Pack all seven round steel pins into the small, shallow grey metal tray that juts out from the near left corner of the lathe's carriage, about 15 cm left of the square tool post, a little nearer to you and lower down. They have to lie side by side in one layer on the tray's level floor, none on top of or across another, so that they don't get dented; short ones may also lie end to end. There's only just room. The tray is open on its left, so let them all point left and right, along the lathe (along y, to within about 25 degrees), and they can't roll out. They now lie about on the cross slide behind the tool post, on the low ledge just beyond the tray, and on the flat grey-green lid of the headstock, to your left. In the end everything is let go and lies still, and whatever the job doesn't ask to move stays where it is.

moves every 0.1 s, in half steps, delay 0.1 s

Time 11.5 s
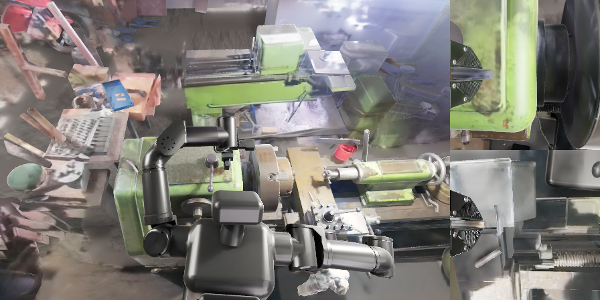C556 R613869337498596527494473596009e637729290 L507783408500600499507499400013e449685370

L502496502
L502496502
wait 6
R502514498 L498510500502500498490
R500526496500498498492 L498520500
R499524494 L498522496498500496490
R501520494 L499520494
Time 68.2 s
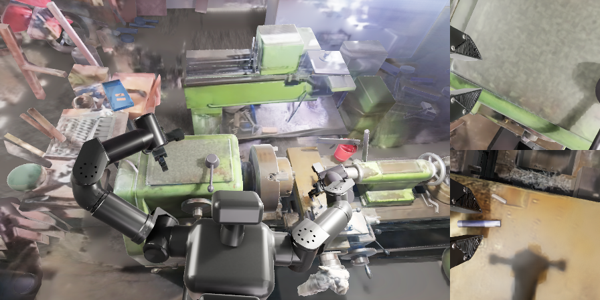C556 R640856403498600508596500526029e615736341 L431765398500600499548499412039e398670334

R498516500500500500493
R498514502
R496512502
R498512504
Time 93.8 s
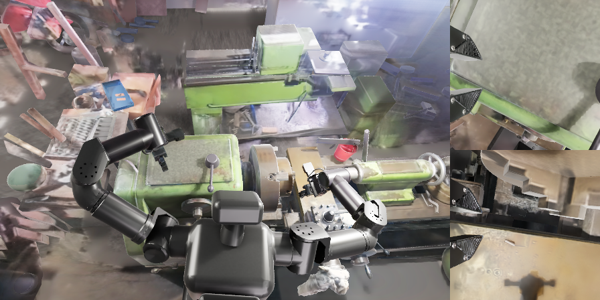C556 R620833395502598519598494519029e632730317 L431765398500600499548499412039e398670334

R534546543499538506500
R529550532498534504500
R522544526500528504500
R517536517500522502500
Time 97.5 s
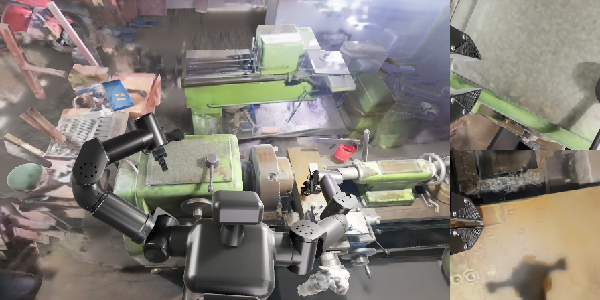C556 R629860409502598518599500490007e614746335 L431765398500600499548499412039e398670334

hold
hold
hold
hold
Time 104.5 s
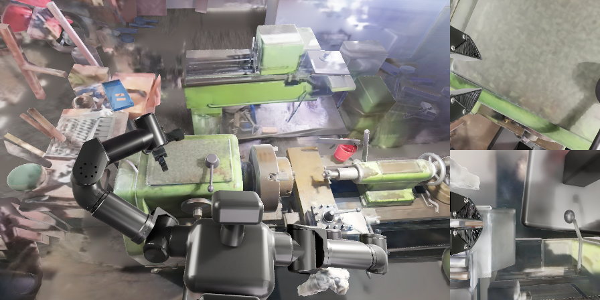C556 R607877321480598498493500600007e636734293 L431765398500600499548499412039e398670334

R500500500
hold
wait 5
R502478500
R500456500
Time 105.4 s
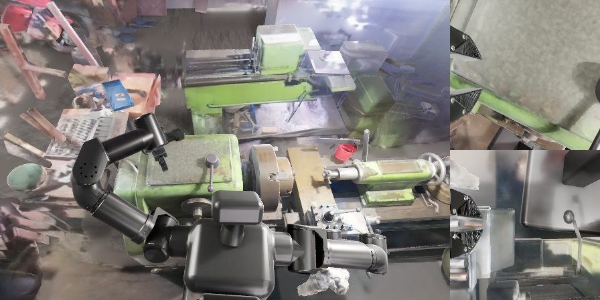C556 R607877320480598498493500600013e636733293 L431765398500600499548499412039e398670334

R506432505500500496528
R509418511501500490528
R516418519502500482540
R516422521502498478540
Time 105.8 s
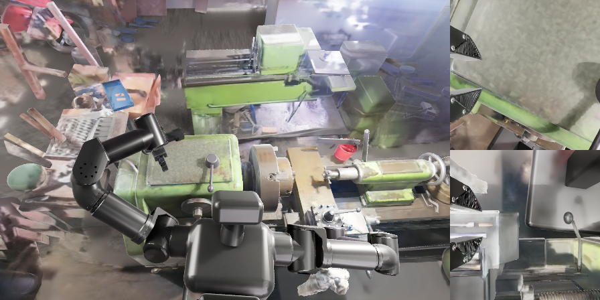C556 R610863321486599498494501600038e638722291 L431765398500600499548499412039e398670334

R512442521502498482537
R510460519503500486523
R505480510501500492510
R499492506
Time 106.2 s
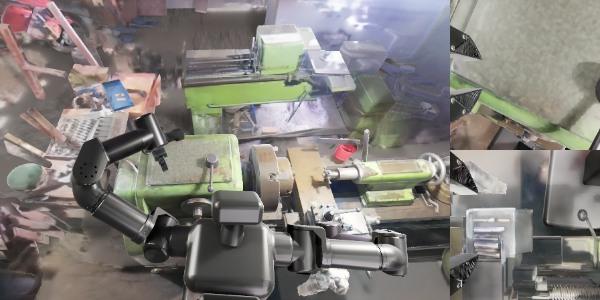C556 R612853324499600499493501600079e639715289 L431765398500600499548499412039e398670334

hold
hold
hold
hold
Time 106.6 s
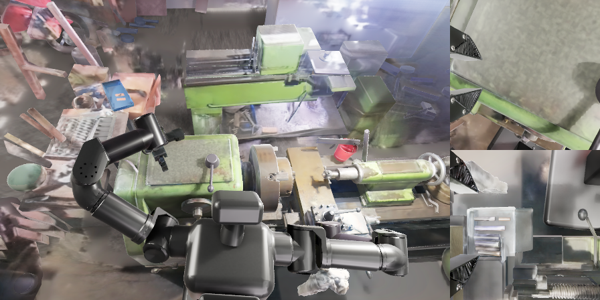C556 R612853324499600499493501600080e639714289 L431765398500600499548499412039e398670334

hold
hold
hold
hold
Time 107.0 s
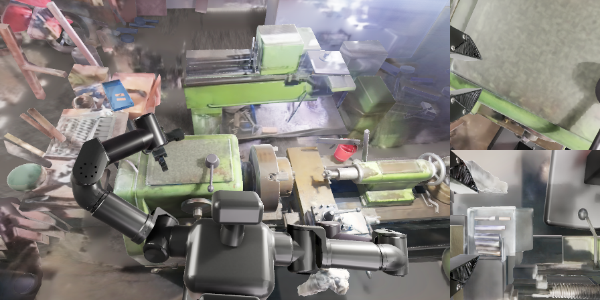C556 R612853324499600499493500600080e639714289 L431765398500600499548499412039e398670334

hold
hold
hold
hold
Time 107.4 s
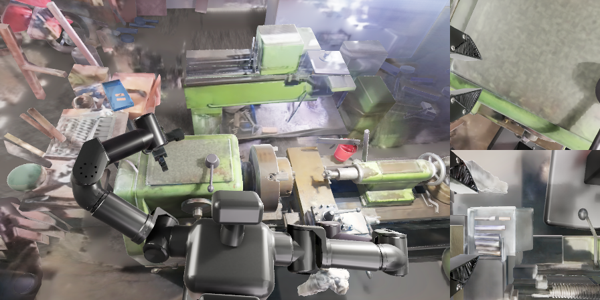C556 R612853324499600499493500600080e639714289 L431765398500600499548499412039e398670334

done
